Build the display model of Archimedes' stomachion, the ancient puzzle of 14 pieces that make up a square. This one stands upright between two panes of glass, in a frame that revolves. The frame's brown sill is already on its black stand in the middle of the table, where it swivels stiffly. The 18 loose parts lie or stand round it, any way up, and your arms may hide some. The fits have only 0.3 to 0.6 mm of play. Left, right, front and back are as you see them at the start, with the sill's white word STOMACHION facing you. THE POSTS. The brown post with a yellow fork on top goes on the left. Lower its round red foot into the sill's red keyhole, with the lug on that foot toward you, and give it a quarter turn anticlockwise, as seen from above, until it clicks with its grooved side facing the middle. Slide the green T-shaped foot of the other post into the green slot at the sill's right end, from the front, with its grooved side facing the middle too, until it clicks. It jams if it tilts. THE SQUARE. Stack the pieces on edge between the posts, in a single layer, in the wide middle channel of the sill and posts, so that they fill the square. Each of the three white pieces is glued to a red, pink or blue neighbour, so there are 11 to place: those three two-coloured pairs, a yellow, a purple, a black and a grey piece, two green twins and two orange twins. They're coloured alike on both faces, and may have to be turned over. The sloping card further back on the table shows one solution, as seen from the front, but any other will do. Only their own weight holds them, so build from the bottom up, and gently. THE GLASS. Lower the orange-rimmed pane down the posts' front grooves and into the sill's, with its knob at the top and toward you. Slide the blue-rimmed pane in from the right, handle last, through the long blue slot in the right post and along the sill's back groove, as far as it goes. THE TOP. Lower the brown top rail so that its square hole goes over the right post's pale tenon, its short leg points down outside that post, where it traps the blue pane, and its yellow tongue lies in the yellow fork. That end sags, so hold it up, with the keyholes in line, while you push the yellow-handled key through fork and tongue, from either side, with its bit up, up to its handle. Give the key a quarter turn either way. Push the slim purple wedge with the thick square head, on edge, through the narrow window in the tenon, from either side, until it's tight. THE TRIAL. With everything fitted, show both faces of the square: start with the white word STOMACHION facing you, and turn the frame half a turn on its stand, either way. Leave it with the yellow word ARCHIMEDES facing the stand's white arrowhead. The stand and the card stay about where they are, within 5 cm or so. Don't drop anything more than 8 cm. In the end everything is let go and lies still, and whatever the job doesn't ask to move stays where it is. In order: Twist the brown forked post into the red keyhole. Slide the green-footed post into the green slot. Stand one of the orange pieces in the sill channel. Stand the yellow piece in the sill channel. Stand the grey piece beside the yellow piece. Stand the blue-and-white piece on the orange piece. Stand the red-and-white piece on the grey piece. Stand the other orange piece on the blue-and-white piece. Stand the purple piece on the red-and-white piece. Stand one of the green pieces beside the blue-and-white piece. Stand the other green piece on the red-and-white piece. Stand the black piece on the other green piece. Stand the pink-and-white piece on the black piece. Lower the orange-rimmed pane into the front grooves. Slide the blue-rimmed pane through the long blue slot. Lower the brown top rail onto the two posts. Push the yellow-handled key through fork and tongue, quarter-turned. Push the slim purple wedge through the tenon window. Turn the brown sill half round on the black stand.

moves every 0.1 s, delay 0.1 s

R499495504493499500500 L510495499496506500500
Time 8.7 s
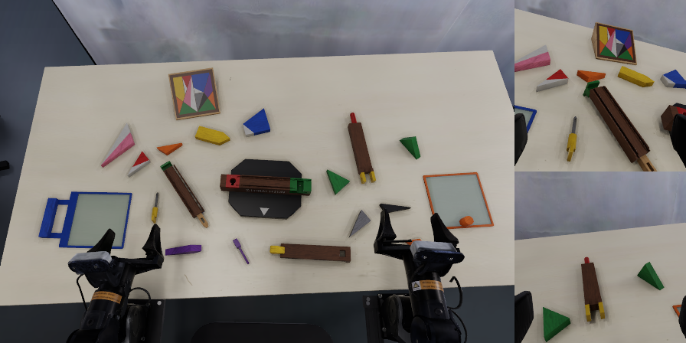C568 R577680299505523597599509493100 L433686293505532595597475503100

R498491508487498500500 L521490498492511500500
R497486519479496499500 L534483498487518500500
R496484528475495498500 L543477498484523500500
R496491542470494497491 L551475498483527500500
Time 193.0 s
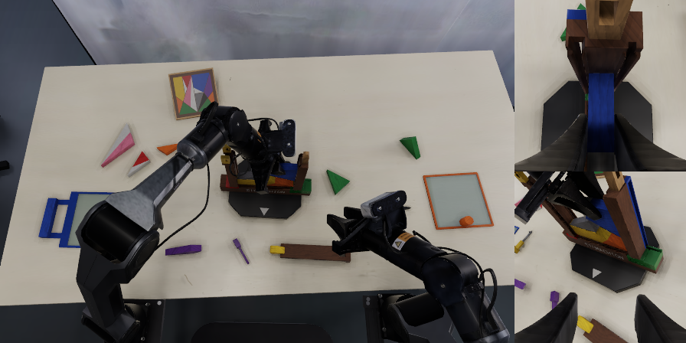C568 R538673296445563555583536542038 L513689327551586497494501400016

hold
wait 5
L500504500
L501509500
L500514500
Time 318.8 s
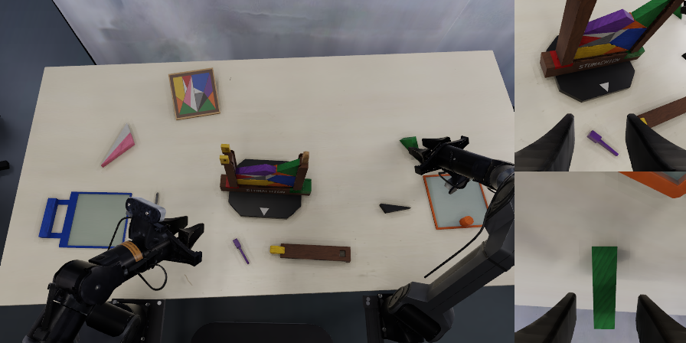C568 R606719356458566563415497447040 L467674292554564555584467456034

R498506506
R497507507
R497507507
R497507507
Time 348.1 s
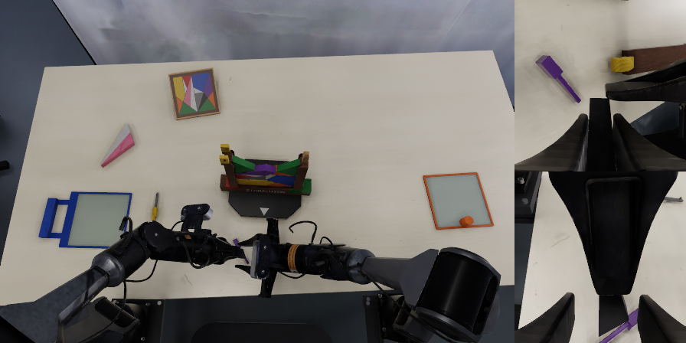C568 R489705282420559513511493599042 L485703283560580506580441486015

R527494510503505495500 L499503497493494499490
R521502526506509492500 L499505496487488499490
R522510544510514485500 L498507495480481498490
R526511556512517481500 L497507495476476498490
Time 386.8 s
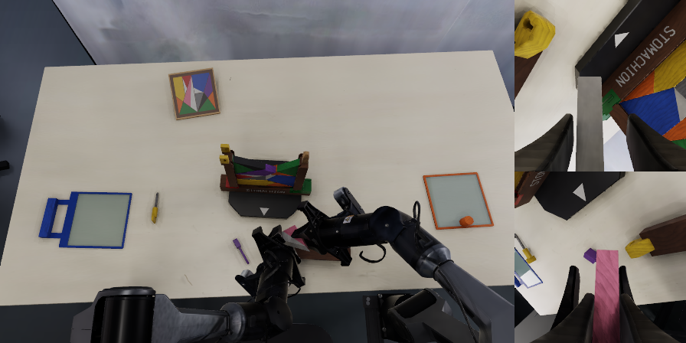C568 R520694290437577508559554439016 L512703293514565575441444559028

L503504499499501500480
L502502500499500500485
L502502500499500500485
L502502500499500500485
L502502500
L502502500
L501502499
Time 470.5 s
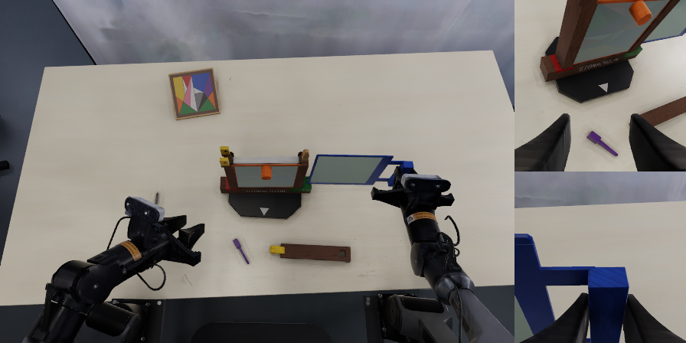C568 R581688326506543590600500493022 L467673293555563555583467455039

R499502499
hold
hold
hold
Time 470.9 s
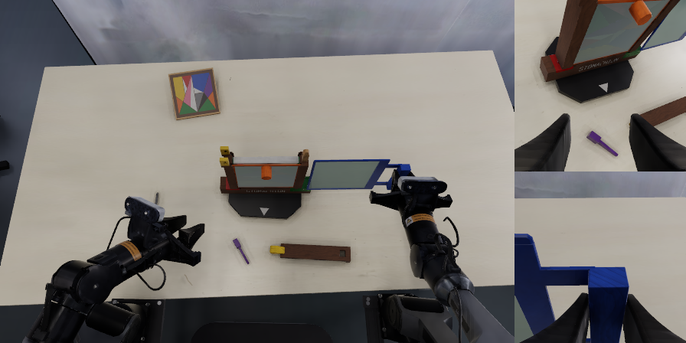C568 R580690325505545589600499495022 L467673293555563555583467455039

hold
R501496502
R501494503502499500490
R501495506504500500490
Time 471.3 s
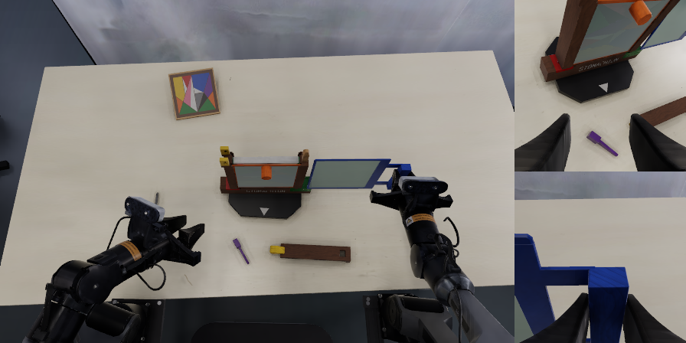C568 R580690325505544589600500494022 L467673293555563555583467455039

R500495509506500500490
R500496511507501499490
R501499508504501499490
R500503506502501499490
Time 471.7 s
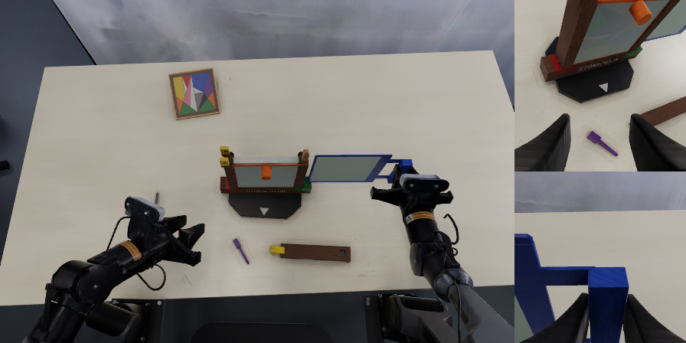C568 R581687328506538592600500494022 L467673293555563555583467455039

R498506506502500500490
R497507506
R498505503
R499503501
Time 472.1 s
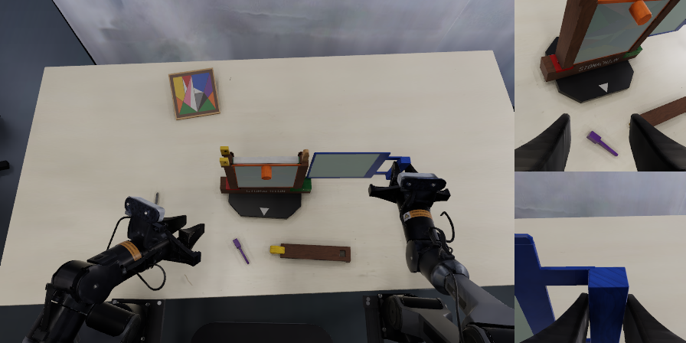C568 R580688330505536593600500494022 L467673293555563555583467455039

R500503500
R500504500
R500504500
R500503500
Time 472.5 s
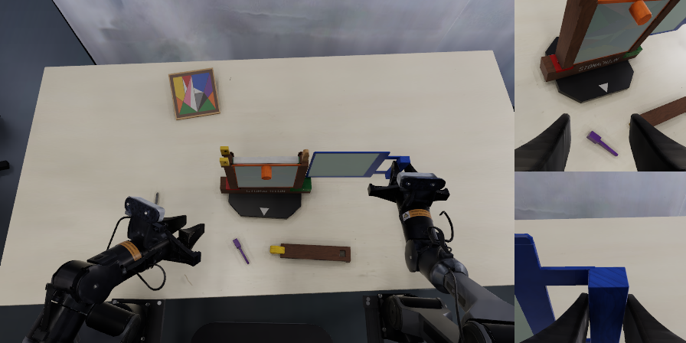C568 R580689330506536593600500494022 L467673293554563555583467455039

hold
hold
hold
hold
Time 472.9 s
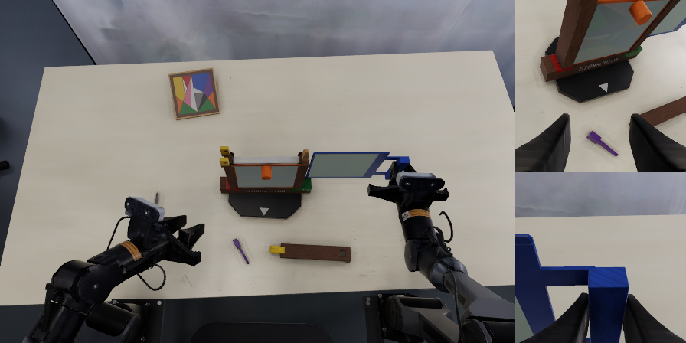C568 R580689330506536593600500494022 L467673293554564555583467455039

R499501500
R498503501
R498504501
R498504500
R498504500
R498505500
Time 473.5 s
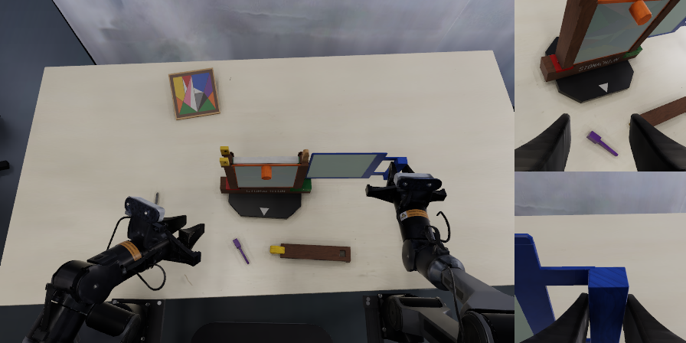C568 R579690330506536593600500494022 L467673293554564555583467455039

R499503500
hold
hold
hold
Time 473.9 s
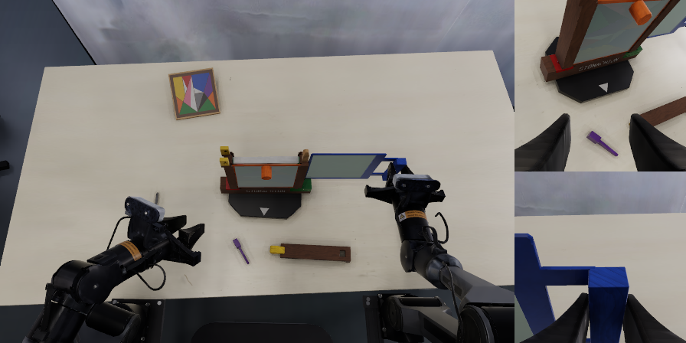C568 R579691330506536593600500494022 L467673293554564555583467455039

hold
R499501501500498500490
R497501501500497499490
R495501501
R495501501
R495501500
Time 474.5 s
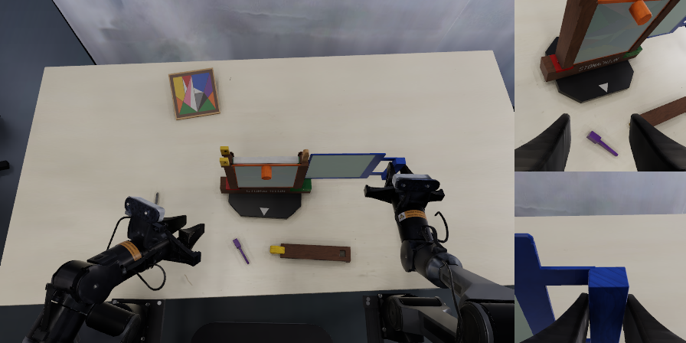C568 R578691331505535593600500495022 L467673293554564555583467455039

R495501500
R494501500
R495501500
R495500500
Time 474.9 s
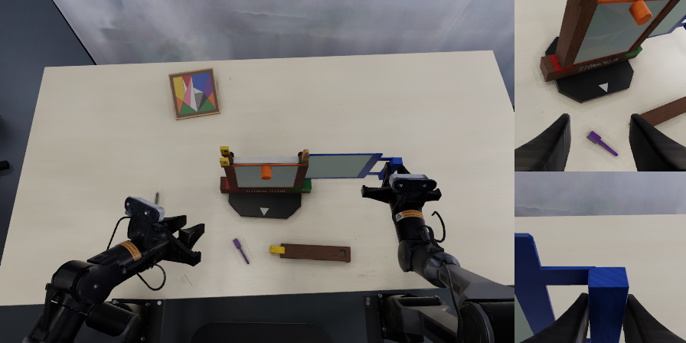C568 R577691331504535594600501496022 L467673293554564555583467455039

R495500500500499499490
R495500500
R495500500
R496500500
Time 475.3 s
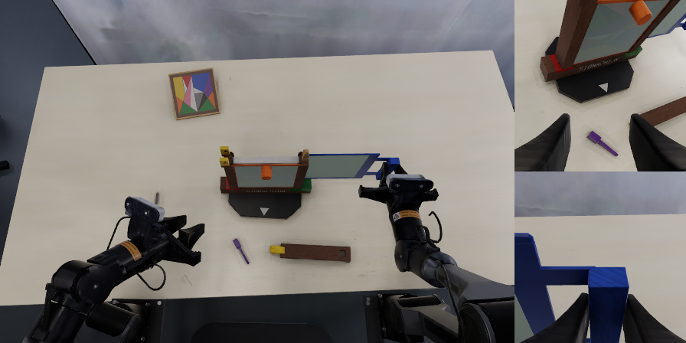C568 R575691331504535594600501496022 L467673293554564555583467455039

R496500500
R497500500
R498500500
hold
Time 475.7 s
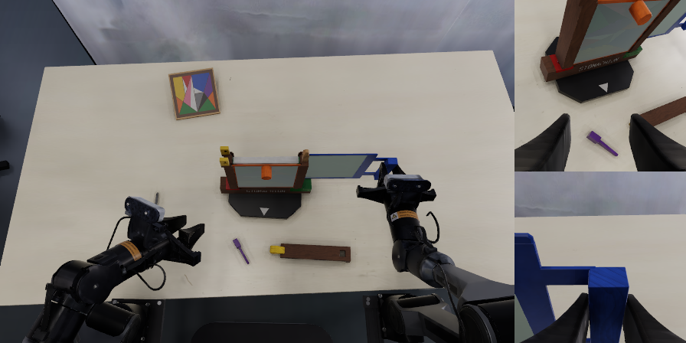C568 R574691331504535594600501496022 L467673293554564555583467455039

hold
R496500500
R492500500
R490500501
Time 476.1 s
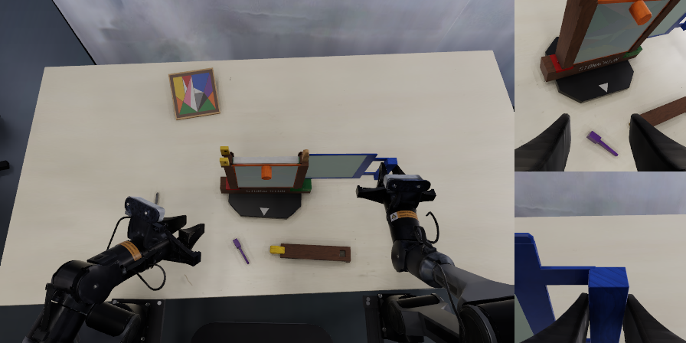C568 R573691331504535594600501496022 L467673293554564555583467455039

R492499501
R493500501
R492500501
R489499501
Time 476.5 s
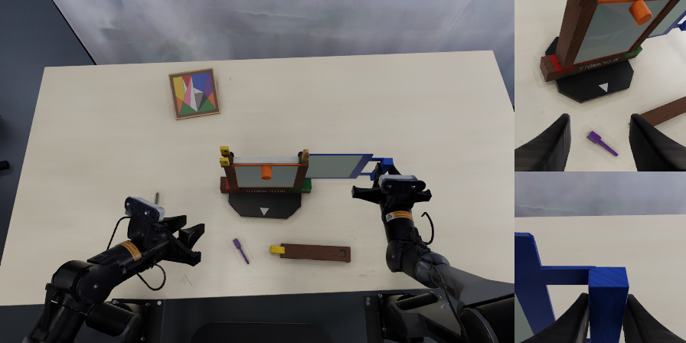C568 R571691330504535594600501496022 L467673293554564555583467455039

R490499501
R491500501
R491500501
R491500501
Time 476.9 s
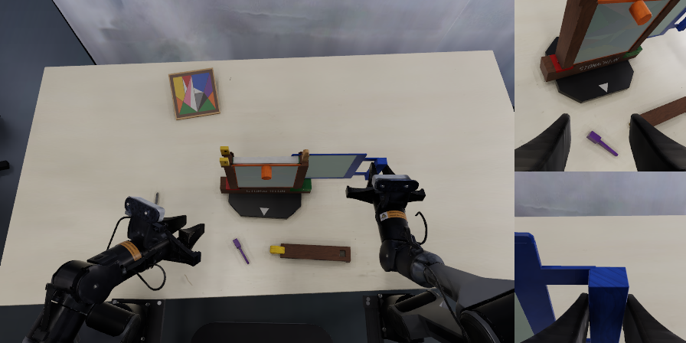C568 R568691331504535594600500496022 L467673293554564555583467455039

R493500501
R493500501
R492500501
R489500501
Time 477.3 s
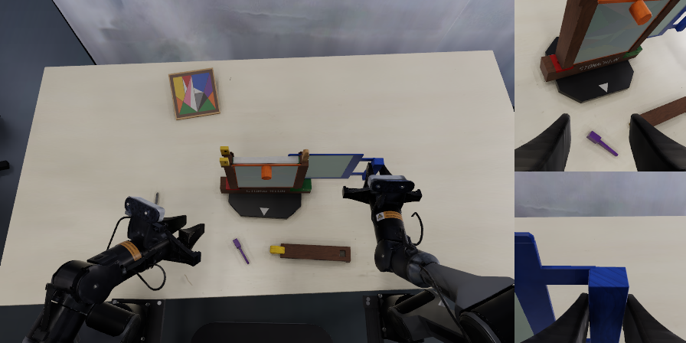C568 R566691330504535594600500496022 L467673293554564555583467455039

R488501502
R490500501
R490500501
R490500501
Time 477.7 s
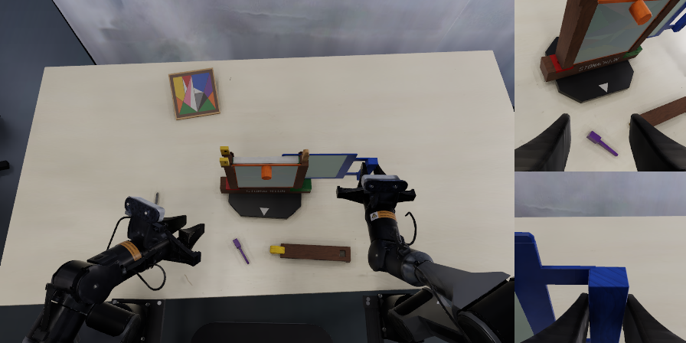C568 R563691330504535594600500496022 L467673293554564555583467455039

R493500501
R493500501
R491501501
R489501501
